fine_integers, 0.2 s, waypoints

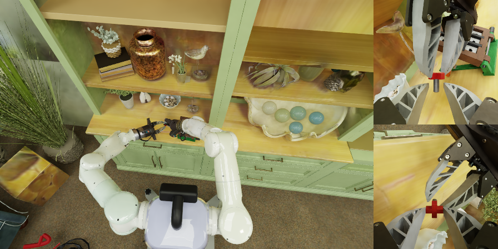R 596 143 115, 39 66 -64, 4 69 73, 22. L 600 166 101, 58 -78 -24, -72 -35 -60, 19. Camera -100 -33 1222, 54 3 -84, 7 -100 1
59641,14339,11488,2721,25515,10863,2194,59988,16563,10100,16447,-16847,18280,1934

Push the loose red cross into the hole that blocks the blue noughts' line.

59641,14339,11488,2722,25518,10877,0,58996,17907,10521,16447,-16843,18288,1970
